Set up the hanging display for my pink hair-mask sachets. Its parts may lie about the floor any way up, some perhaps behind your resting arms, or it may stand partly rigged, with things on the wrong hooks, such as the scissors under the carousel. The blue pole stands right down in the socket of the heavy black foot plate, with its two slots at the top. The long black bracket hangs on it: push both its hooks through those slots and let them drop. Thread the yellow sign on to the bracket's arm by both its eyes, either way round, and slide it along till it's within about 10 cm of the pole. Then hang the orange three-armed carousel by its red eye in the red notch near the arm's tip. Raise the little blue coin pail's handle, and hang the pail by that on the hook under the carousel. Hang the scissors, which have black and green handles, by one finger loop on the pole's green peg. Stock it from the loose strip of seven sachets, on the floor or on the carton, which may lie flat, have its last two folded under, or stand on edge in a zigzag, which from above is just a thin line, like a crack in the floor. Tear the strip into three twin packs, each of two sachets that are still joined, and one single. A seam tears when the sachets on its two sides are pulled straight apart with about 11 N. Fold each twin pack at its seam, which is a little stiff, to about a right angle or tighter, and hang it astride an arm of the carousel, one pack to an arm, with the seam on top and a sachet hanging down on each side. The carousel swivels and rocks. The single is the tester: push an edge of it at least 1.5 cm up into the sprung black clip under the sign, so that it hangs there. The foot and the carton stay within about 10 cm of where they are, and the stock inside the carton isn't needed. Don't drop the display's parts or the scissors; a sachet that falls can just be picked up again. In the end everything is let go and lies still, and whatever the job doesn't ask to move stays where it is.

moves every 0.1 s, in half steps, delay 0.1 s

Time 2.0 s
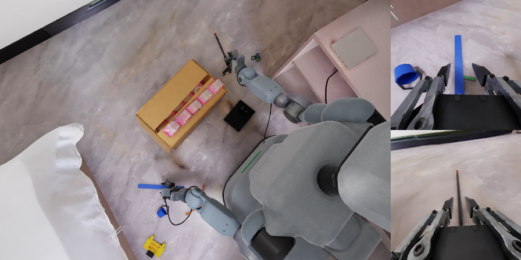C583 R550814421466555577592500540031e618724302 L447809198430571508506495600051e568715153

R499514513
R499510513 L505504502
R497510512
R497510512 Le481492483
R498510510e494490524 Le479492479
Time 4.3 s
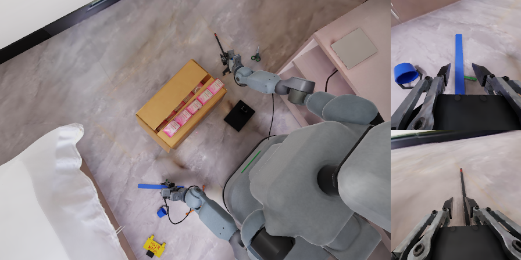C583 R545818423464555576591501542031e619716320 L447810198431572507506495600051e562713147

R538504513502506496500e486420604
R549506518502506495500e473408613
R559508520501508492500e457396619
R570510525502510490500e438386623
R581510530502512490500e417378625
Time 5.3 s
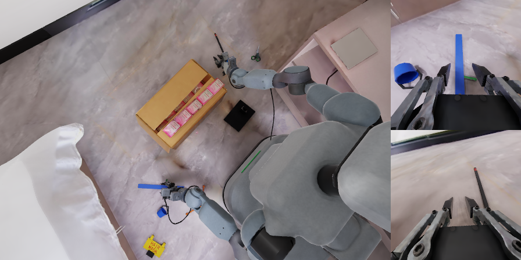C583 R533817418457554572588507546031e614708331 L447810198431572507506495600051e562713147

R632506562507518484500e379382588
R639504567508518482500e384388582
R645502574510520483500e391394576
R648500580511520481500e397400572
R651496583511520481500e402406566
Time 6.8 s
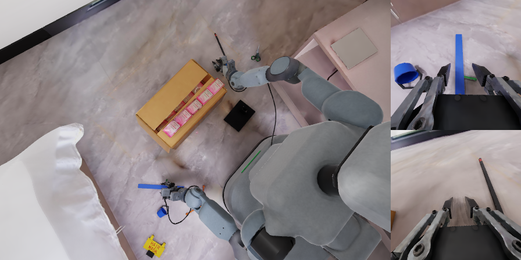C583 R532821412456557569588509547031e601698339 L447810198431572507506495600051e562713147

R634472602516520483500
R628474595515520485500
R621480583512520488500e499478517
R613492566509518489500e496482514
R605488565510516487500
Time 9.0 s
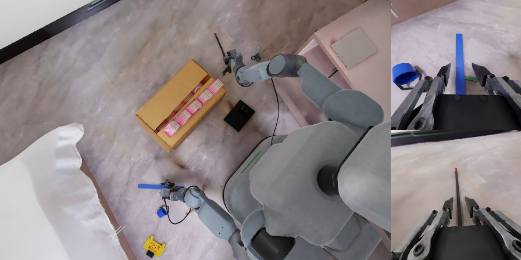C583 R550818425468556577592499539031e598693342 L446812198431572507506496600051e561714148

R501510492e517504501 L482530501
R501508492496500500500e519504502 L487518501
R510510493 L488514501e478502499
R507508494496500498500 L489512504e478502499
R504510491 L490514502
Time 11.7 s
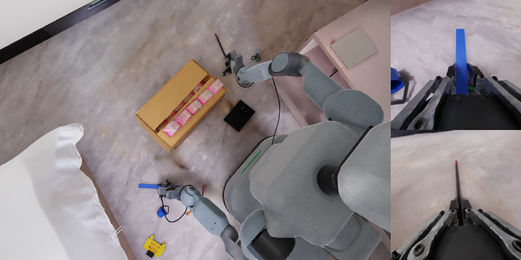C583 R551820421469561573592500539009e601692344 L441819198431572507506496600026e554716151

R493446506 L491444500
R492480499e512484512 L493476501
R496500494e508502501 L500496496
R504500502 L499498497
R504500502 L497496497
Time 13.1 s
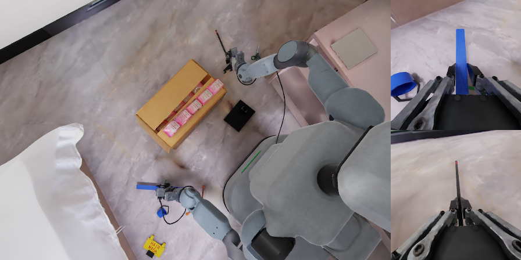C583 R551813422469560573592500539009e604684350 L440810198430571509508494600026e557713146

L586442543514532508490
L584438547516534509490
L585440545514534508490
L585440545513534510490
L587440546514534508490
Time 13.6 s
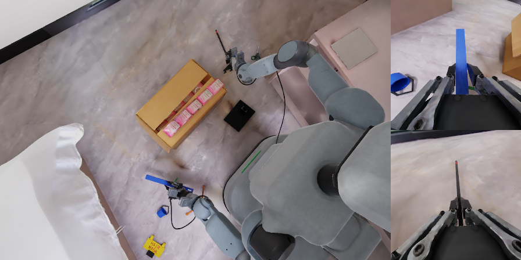C583 R551813422469560573592500539009e604684350 L458795209430561537535484592026e565699131

L588442544514532508490
L585442545514532508490e522444466
L587444546514534508490
L582440541516532509490
L582440541516532509490
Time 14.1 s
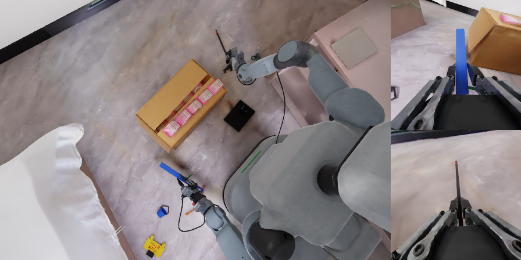C583 R551813422469560573592500539009e604684350 L478780220440549563562478576026e569685122

L586442543514532508490
L586442543514532508490
L554466526509520504490
L521490507502506501490
L505498502
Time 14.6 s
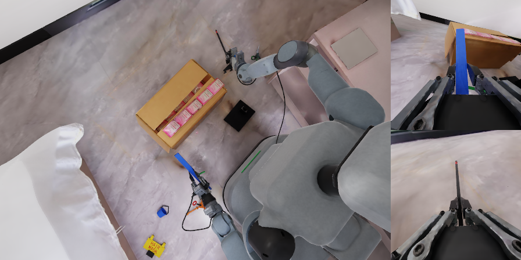C583 R551813422469560573592500539009e604684350 L494768228453538580578476557026e568676117

L505498502
L505500502
L506500501
L504500502
hold
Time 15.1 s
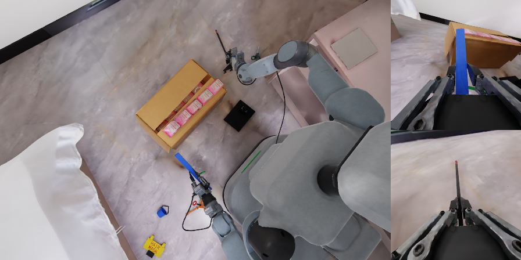C583 R551813422469560573592500539009e604684350 L494768229453538580578476557026e568676117

hold
L502500505e497502501
L505498513501504503490e497506503
L511496529502508505490e496514505
L514492546504512506490e491522509
L523490561505514509490e490530513
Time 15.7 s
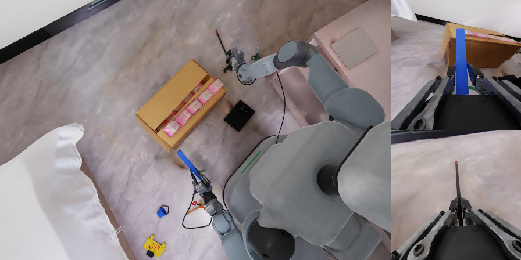C583 R551813422469560573592500539009e604684350 L497767233456536582581477554026e568678118

L528486574505518513490e490538517
L536482586507520514490e488544521
L540476597510524518490e482550525
L550472608510526522490e478554530
L556466615511530525490e474558534
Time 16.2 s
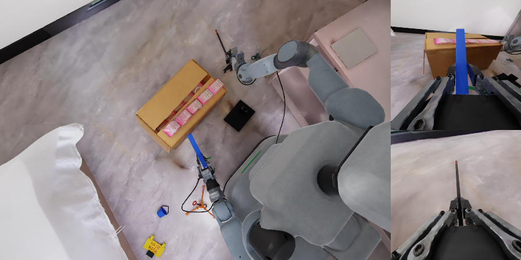C583 R551813422469560573592500539009e604684350 L506762254468526591592487536026e564688122

L565458619512532527490e472560538
L572450622515534531490e468560543
L583444623516536533490e463562549
L590440622516538538490e457560553
L601436618517538540490e452560557
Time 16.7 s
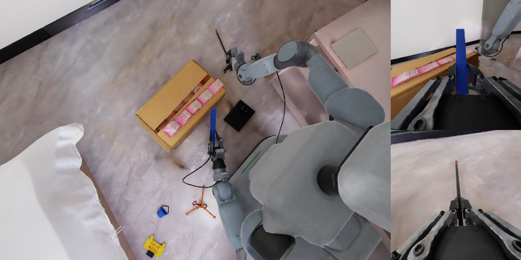C583 R551813422469560573592500539009e604684350 L523752281489512599599510510026e558701131

L608434610520540544490e448556562
L615436600520540548490e444554567
L620440589521542551490e439548571
L624446575522542554490e435544576
L625454563525542557490e432536579
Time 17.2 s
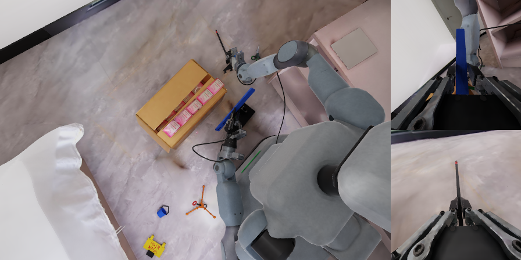C583 R551813422469560573592500539009e604684350 L555736309527499596580556478026e543715149

L625464549526542560490e428530582
L619474538527540562490e427522584
L611488526526540564490e426514583
L605502514528540565490e425508585
L592516506527538567490e425500585
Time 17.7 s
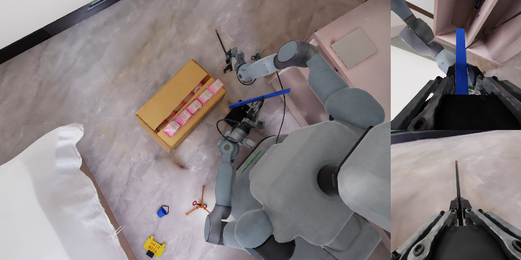C583 R551813422469560573592500539009e604684350 L583730318557504582532591473026e527721167

L576530501527536567490e426492583
L560540498530536566490e427484584
L544550494530536566490e430478583
L527558494528534565490e432472577
L509562495528532565490e436466574
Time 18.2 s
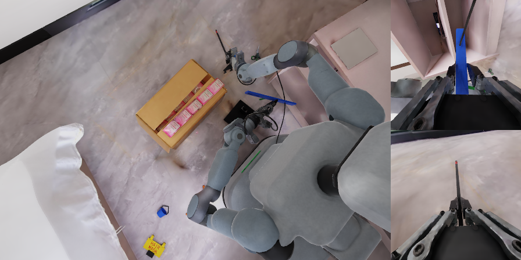C583 R551813422469560573592500539009e604684350 L601741318573529562461592502026e508718189

L493564497527530562490e440462570
L481562498526530560490e445458565
L471558502525528557490e448456562
L459554508524526555490e452454557
L452550509523524552490e457454551
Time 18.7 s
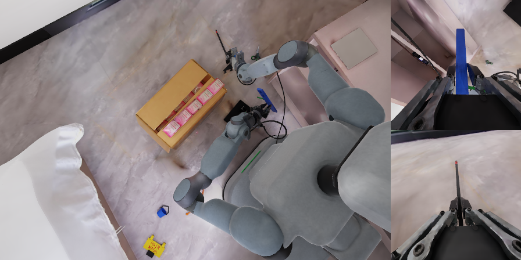C583 R551813422469560573592500539009e604684350 L598757317564554554424554536026e494708205

L447544511521522547490e462454545
L447538511518520543490e468456538
L447532511516516538490e472460533
L452524514514514533490e476464529
L457520513512512527490e480468524
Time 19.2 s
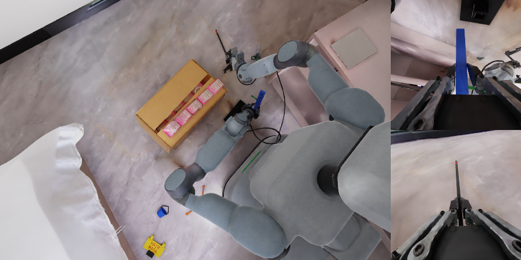C583 R551813422469560573592500539009e604684350 L585767319550568554419515556026e486698215

L464514512510510522490e485474519
L473510507508508517490e488482512
L484504506505504509490e495490506
L492502503e497496503
L497500503
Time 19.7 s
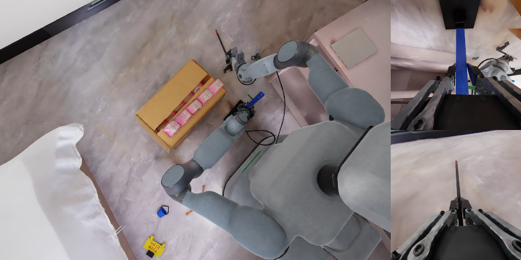C583 R551813422469560573592500539009e604684350 L578770321543571556422499562026e483693219

L497498503
L497498503
L498500504
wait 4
L500508500
L501514498
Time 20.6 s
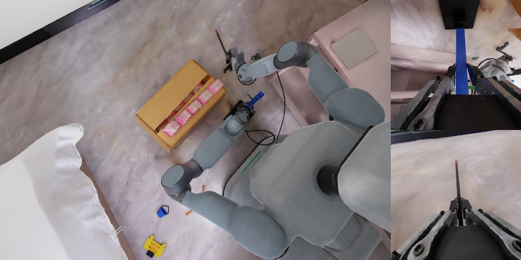C583 R551813422469560573592500539009e604684350 L578770322543571556422499562026e483693219

L502518495
L505518494
L504516495e500496509
L504518495e500494511
L501514498
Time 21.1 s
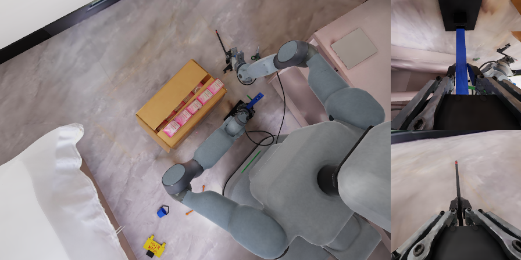C583 R551813422469560573592500539009e604684350 L579773321543571556422499562026e483694220

L498508499
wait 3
L500504500
L500508500
L501512498
L501514498
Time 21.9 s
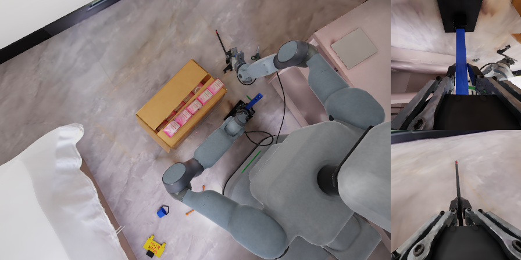C583 R551813422469560573592500539009e604684350 L578775321543571556422499562026e484693220

L501518498
L501522498
L501530498
L499536497
L499536497
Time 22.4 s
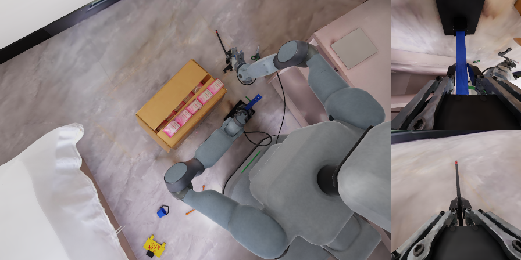C583 R551813422469560573592500539009e604684350 L579780321543571556422499562026e485695221

L500534496
L495536491
L492534488
L490540482494500504490
L488546482494500504490
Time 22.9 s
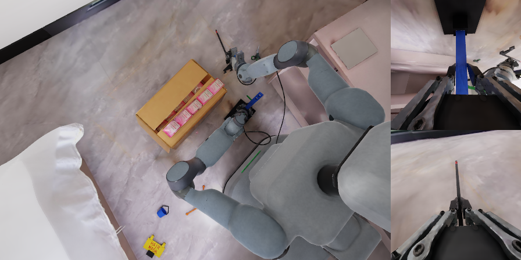C583 R551813422469560573592500539009e604684350 L580782324545568558422499562026e487697221

L487550479492500503490e510518487
L485552476491500505490e511518485
L482556472490498507490
L481560469490498507490
L481558469489498506490
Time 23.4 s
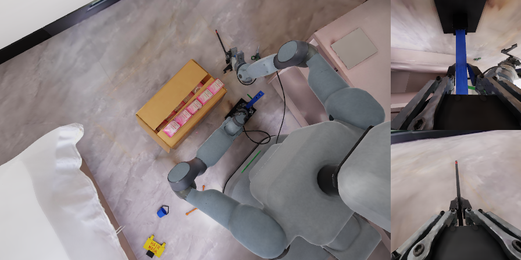C583 R551813422469560573592500539009e604684350 L581782325546566559422499563026e488698221

L481558469489498506490
L481558469488500508490
L481558469490500508490
L481558469490500508490
L481558469490498508490
L479558469488498508490
L479556464488500508490
L481554465488500508490
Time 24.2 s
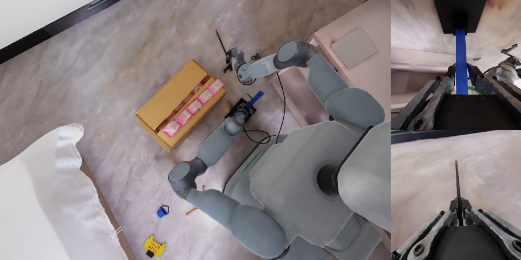C583 R551813422469560573592500539009e604684350 L581782325546566559422499563026e488699221

L480554467488500508490
L480554467488500508490
L480554467488498508490
L480554467488498508490
L500500500500500500490
hold
L499494497
L499494497
L499496497
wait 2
L496500498
L495500496
L497506497
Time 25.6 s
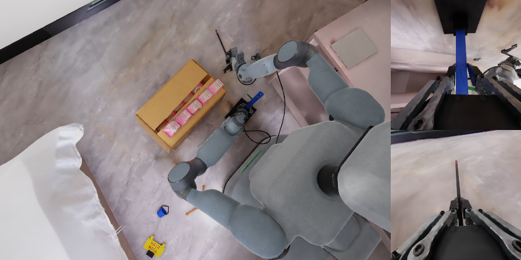C583 R551813422469560573592500539009e604684350 L581782325546567559422499563026e488698221

L498512499
L498516499
L499518497
L501514498
L500510500e508510493
